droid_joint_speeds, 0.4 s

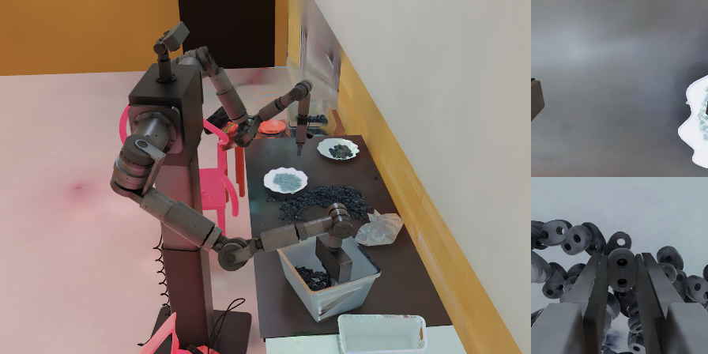R joints 155 -75 -120 -49 34 106 -18, 587 -338 42, 1 0 -100, 50 -87 1, 12. L joints -115 -87 105 -109 -13 135 -22, 444 420 100, -5 0 -100, 0 -100 0, 80. Camera 499 -1560 1294, -9 82 -56, 99 10 0

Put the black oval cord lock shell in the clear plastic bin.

[0.00, 0.00, -0.01, 0.01, 0.00, -0.01, 0.00, 1.00, 0.00, 0.00, 0.00, 0.00, 0.00, 0.00, 0.00, 0.00]
